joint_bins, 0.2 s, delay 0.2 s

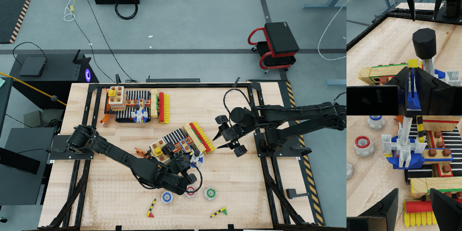R joints -1 55 44 -36 -12 -24, -33 -175 180, -22 64 -73, 90 43 10, 33. L joints -25 119 94 -27 -55 -31, -82 -54 183, 61 -66 -44, -79 -56 -25, 7. Camera -304 19 1016, 43 -1 -90, -1 -100 0

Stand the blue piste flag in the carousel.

128 128 128 128 128 128 108 127 128 134 121 127 126 0
